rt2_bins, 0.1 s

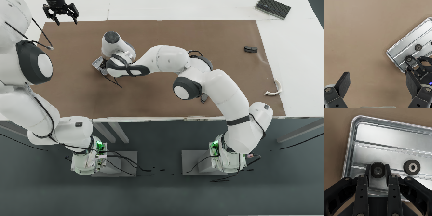R 500 321 25, 24 34 -91, 82 -57 0, 30. L 563 463 292, -1 3 -100, 9 -100 -3, 87. Camera -238 -21 957, 42 -1 -91, -2 -100 0

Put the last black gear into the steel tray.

0 128 127 130 128 128 128 132 128 128 128 128 128 128 1
